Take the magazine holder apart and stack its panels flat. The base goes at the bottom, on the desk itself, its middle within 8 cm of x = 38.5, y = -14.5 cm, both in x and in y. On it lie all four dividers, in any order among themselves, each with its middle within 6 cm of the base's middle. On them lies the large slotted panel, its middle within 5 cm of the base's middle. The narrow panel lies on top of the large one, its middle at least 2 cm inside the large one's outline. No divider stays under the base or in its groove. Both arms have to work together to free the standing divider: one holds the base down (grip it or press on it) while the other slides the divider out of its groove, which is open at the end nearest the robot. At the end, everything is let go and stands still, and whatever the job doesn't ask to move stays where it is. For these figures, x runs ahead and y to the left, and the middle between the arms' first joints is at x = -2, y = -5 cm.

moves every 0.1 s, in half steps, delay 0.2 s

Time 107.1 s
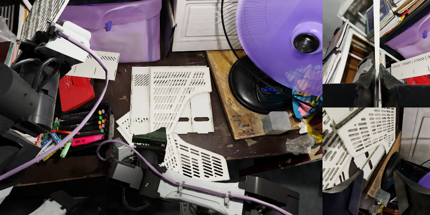C568 R502675300500550586512414550052 L445586329495501600570571503005

R509502418505498486506
R516498445507502489500
R520500447507504489508
R519502443507502491508
R514508427507498489505
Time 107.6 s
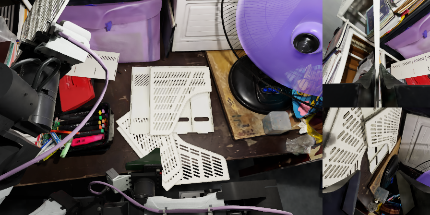C568 R499677283494551586503414551063 L445586329495501600570571503005

R520520423507502491500
R528528426505510492500
R536534427502514494500
R534522453500516496500
R536524453500516496500
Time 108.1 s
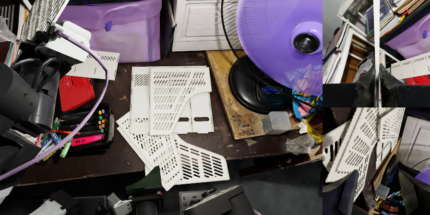C568 R499682268489548587496412548070 L445586329495501600570571503005

R538528453502516494500
R538534449505514490500
R535528459505514490500
R534522477505516492500
R531520488505516492500
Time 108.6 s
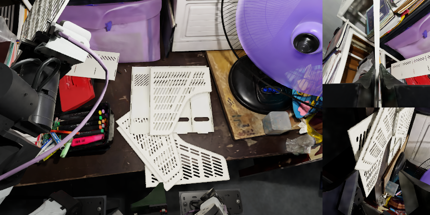C568 R502690258489549586497413549070 L445586329495501600570571503005

R529522494505514490500
R526522496505512490500
R524518498505510490500
R524514500507510491500
R526514504507508491500
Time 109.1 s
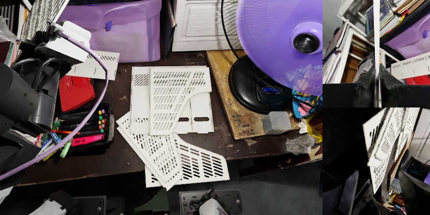C568 R504695255491550586499413550070 L445586329495501600570571503005

R528516506507508489500
R530516506507508489500
R529514508507508487500
R529508508507508487500
R527504508507508489500
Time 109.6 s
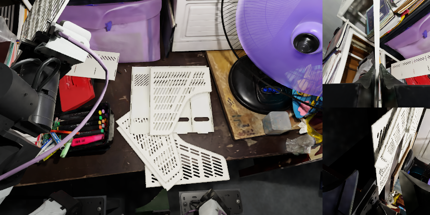C568 R504698254491550586501414550070 L445586329495501600570571503005

R527500508509508487500
R527498510509508487500
R527498510509508487500
R527496510509508487500
R525494510509508487500
